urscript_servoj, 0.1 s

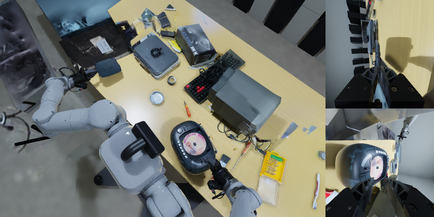R joints -85 21 55 -125 -41 -43 -22, 271 -167 198, 8 83 -55, 6 55 83, 29. L joints 162 -57 -141 -70 56 -51 38, 85 646 91, 93 8 -35, -35 -2 -94, 4. Camera -5 -173 1262, 22 30 -93, 81 -59 0
servoj([-1.4869, 0.3634, 0.9611, -2.1897, -0.7129, -0.7518, -0.3849]) # right
rq_move(161) # right
servoj([2.8330, -0.9872, -2.4686, -1.2143, 0.9771, -0.8932, 0.6605]) # left
rq_move(243) # left

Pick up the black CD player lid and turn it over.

rq_move(157) # right
servoj([2.9048, -0.9544, -2.5642, -1.3206, 1.0095, -0.8909, 0.6545]) # left
rq_move(255) # left
